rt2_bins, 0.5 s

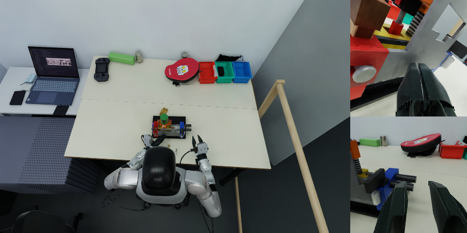R 261 -162 129, 96 27 0, 27 -96 0, 23. L 280 16 78, 76 -65 0, -56 -66 50, 0. Camera -155 -40 1126, 48 0 -88, 3 -100 2

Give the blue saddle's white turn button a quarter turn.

0 133 156 102 128 128 125 181 128 128 128 128 128 128 255
